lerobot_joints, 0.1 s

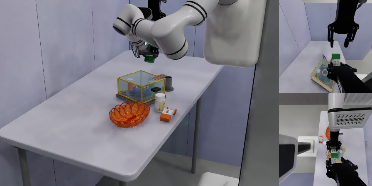R joints 93 89 -114 -79 -91 -106 167, 290 -8 300, -1 6 -100, 100 6 0, 49. L joints -22 -89 107 95 82 65 -116, 292 20 208, 5 -83 -56, -100 -6 -1, 36. Camera -151 1232 592, 34 -85 -39, -93 -37 1
{"right_j1.pos": 92.7, "right_j2.pos": 88.9, "right_j3.pos": -114.3, "right_j4.pos": -78.6, "right_j5.pos": -90.9, "right_j6.pos": -106.1, "right_j7.pos": 167.0, "right_grip.pos": 76, "left_j1.pos": -22.3, "left_j2.pos": -88.7, "left_j3.pos": 107.3, "left_j4.pos": 94.9, "left_j5.pos": 81.5, "left_j6.pos": 65.3, "left_j7.pos": -115.5, "left_grip.pos": 56}

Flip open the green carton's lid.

{"right_j1.pos": 92.7, "right_j2.pos": 88.9, "right_j3.pos": -114.4, "right_j4.pos": -78.6, "right_j5.pos": -90.9, "right_j6.pos": -106.1, "right_j7.pos": 167.0, "right_grip.pos": 78, "left_j1.pos": -22.2, "left_j2.pos": -89.3, "left_j3.pos": 107.1, "left_j4.pos": 94.2, "left_j5.pos": 80.6, "left_j6.pos": 65.6, "left_j7.pos": -114.5, "left_grip.pos": 46}
